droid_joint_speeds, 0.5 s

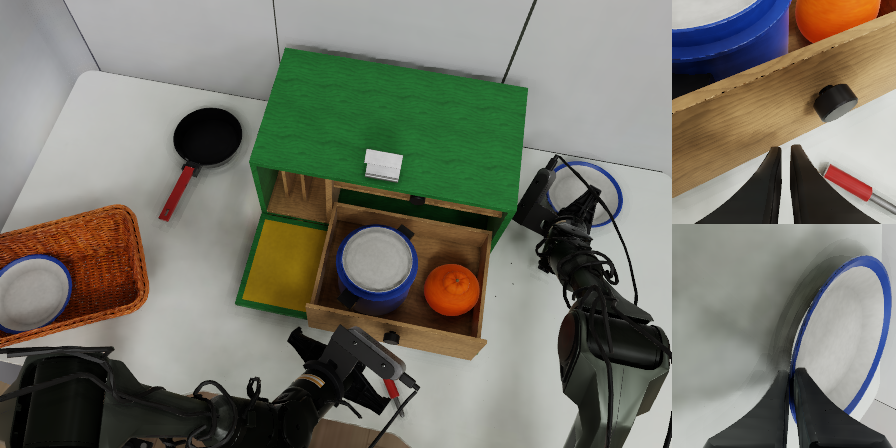R joints 1 130 -80 -84 16 9, 544 -368 24, 63 -26 -73, 68 -28 68, 3. L joints -74 105 -47 -88 -36 54, 226 -42 108, 67 -34 -66, -46 -89 0, 5. Camera 12 -48 990, 42 8 -91, 20 -98 0

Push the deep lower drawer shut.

[0.00, 0.00, 0.00, 0.00, 0.00, 0.00, 1.00, 0.00, 0.00, 0.00, 0.00, 0.00, 0.01, 0.96]
